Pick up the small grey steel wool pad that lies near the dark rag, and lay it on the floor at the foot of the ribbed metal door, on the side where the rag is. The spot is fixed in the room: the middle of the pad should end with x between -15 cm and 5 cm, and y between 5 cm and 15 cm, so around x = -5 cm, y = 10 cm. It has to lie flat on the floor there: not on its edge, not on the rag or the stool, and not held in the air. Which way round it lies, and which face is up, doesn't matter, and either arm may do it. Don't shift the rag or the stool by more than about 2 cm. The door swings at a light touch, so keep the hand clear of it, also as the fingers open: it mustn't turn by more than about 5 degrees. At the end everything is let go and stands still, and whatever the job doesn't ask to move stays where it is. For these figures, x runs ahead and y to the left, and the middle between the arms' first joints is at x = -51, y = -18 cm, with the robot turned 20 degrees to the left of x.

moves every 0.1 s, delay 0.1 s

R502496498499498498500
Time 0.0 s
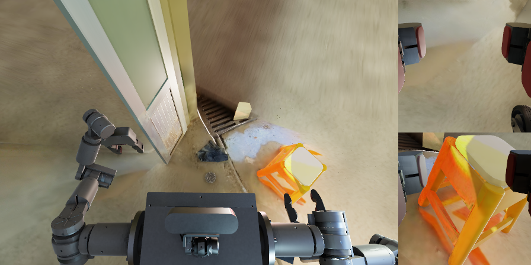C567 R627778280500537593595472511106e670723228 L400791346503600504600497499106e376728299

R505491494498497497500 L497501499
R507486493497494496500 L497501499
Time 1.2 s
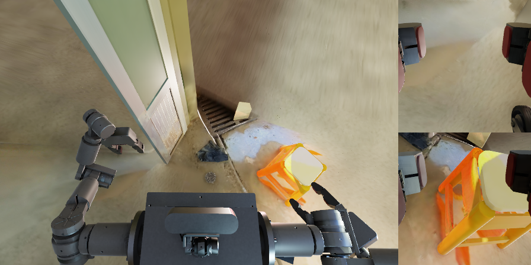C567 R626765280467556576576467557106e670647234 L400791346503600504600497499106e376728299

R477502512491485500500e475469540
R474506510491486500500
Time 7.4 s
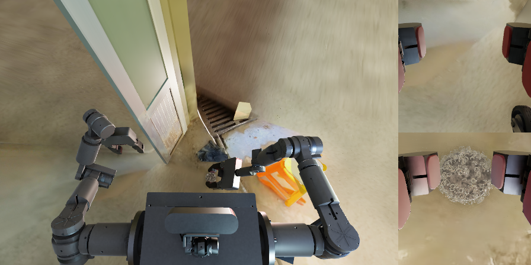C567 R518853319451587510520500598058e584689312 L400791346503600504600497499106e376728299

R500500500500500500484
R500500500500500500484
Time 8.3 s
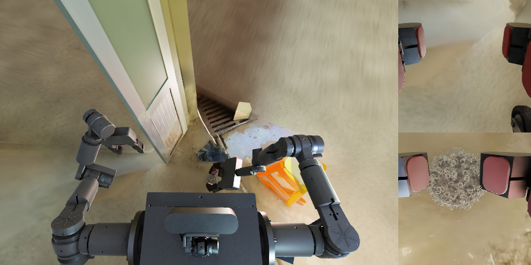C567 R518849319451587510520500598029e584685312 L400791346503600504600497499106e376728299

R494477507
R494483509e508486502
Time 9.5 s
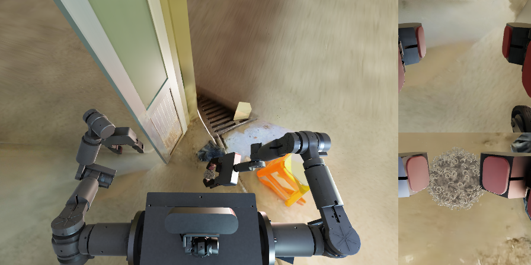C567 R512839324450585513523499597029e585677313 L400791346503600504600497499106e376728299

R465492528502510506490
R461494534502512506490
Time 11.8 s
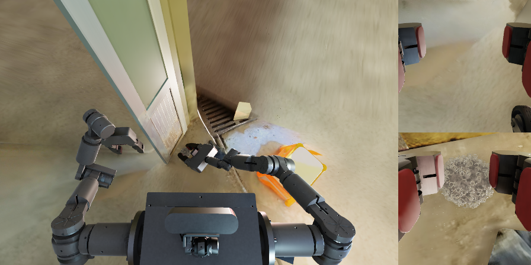C567 R474851364447573543562499578085e571713302 L400791346503600504600497499106e376728299

R501498500499501500511
R502492499
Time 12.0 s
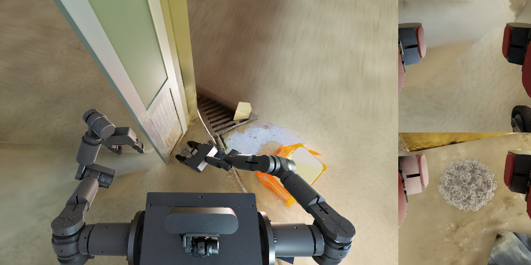C567 R474850364447573543562499578106e572713303 L400791346503600504600497499106e376728299

R503487498
R507476497
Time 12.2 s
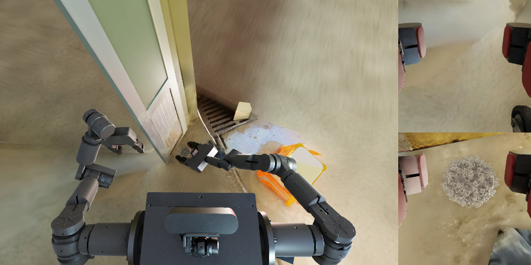C567 R475849363447574542562500578106e572710304 L400791346503600504600497499106e376728299

R510468494
R515460493
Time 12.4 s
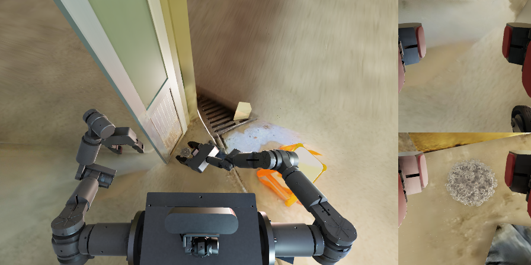C567 R476843361447574542562501578106e571703306 L400791346503600504600497499106e376728299

R520458491e506451510
R521464492e511461508
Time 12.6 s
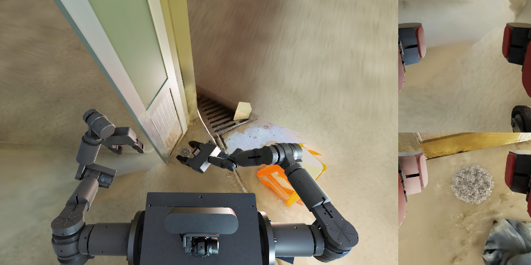C567 R478834358446573542562501579106e571692308 L400791346503600504600497499106e376728299

R520471494
R517480497
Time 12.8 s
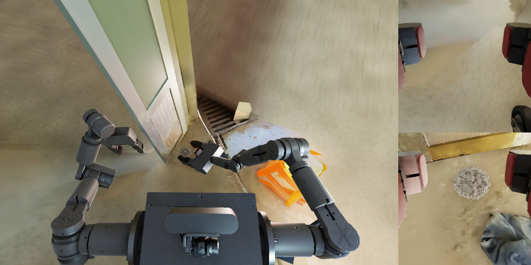C567 R481827355446573542562501579106e573684309 L400791346503600504600497499106e376728299

R514488498
R510495501
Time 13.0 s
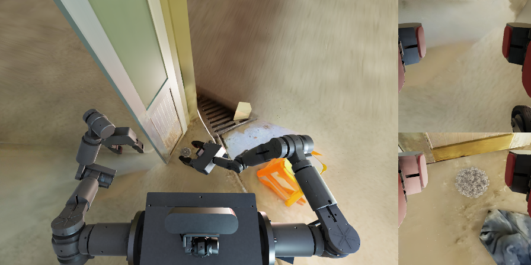C567 R483823354446573542562501579106e574680310 L400791346503600504600497499106e376728299

R507501503e505501502
R506503503e504503502
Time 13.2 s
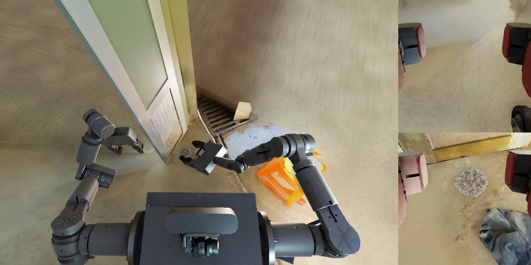C567 R484821354446573542562500579106e575678310 L400791346503600504600497499106e376728299

R507503503
R506503502
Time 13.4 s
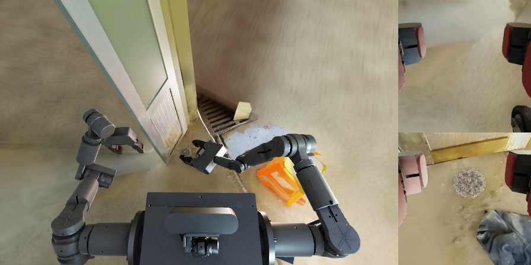C567 R484821354446573542562500578106e576679310 L400791346503600504600497499106e376728299

R506503503
R504502501
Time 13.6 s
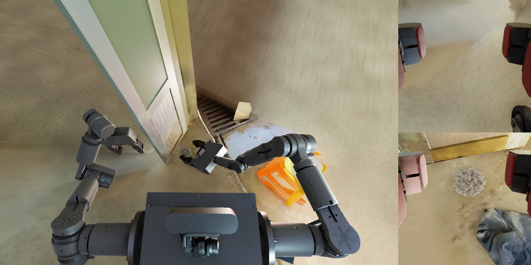C567 R485822354447573542562500578106e576679310 L400791346503600504600497499106e376728299

R503501501
hold
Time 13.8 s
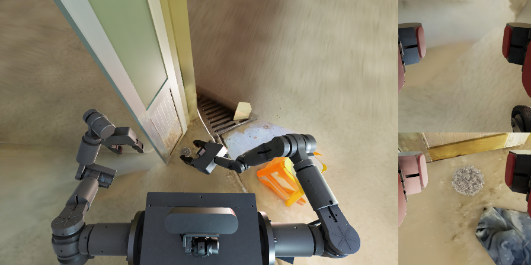C567 R485822354447573543563500578106e576679310 L400791346503600504600497499106e376728299

hold
hold
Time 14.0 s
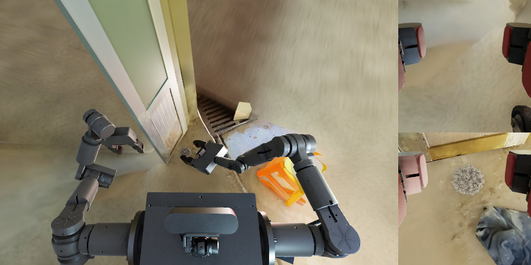C567 R485822354447573543563500578106e575679310 L400791346503600504600497499106e376728299

hold
hold
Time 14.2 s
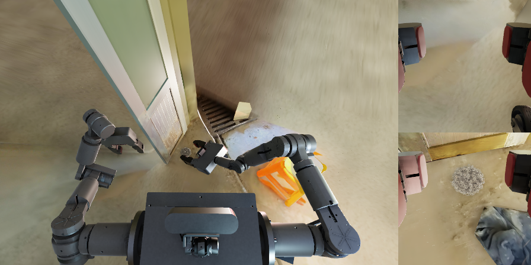C567 R485822354447573543563500578106e575679310 L400791346503600504600497499106e376728299

hold
hold
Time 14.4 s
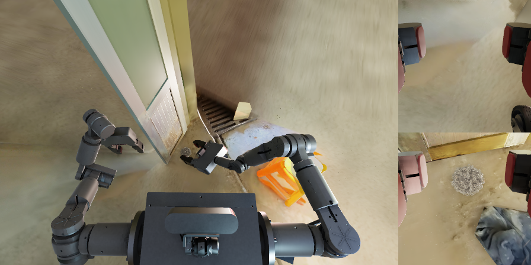C567 R485822354447573543563500578106e575679310 L400791346503600504600497499106e376728299

hold
hold
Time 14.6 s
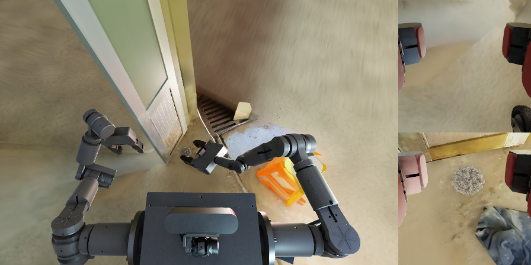C567 R485822354447573543563500578106e575679310 L400791346503600504600497499106e376728299

hold
hold
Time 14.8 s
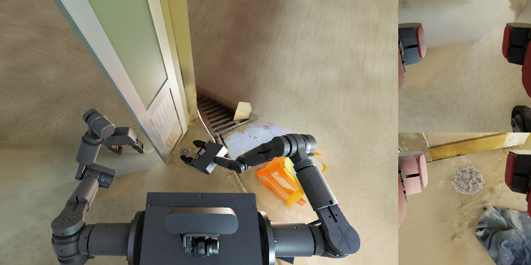C567 R485822354447573543563500578106e575679310 L400791346503600504600497499106e376728299

hold
hold
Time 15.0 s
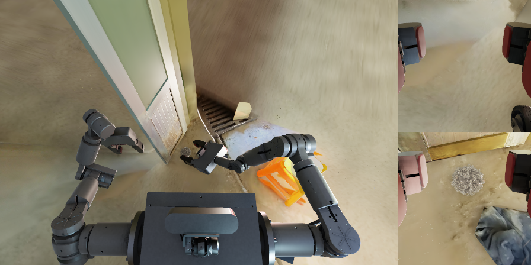C567 R485822354447573543563500578106e575679310 L400791346503600504600497499106e376728299

done
